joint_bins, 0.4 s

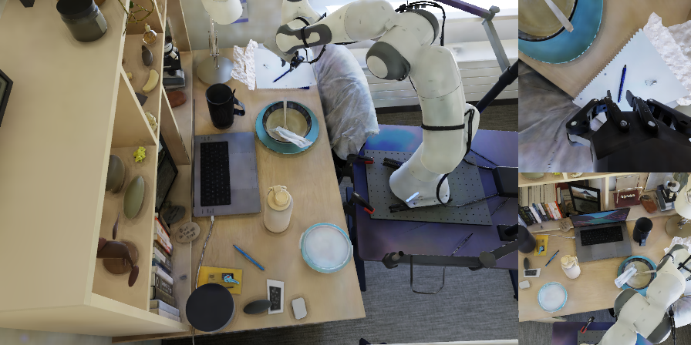R joints -32 36 -16 -95 10 131 76, 482 -488 97, 0 -2 -100, 78 -62 1, 40. Camera 550 603 1231, 2 -45 -89, -100 -6 1

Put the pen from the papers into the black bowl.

126 136 128 139 131 124 131 115
